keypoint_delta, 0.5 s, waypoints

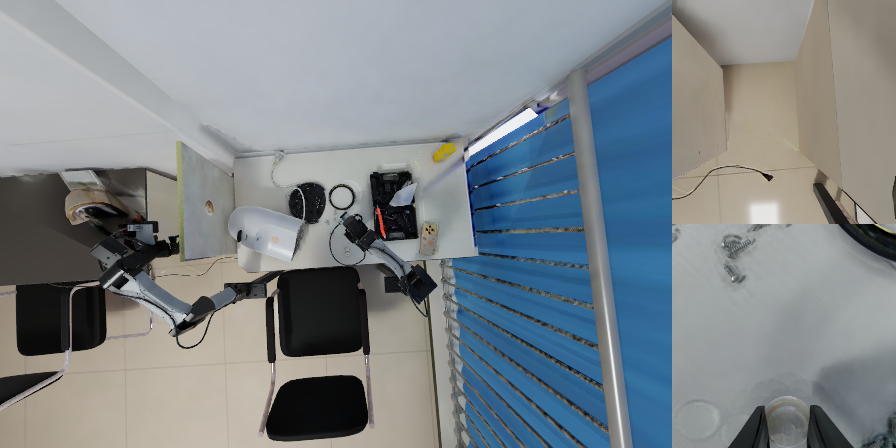R 62 1161 45, -26 93 26, 71 0 70, 19. L -639 888 -3, -1 88 48, 100 -1 4, 98. Camera 1207, -1 100 5, 100 1 0

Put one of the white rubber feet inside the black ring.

R454487625519503506492503480
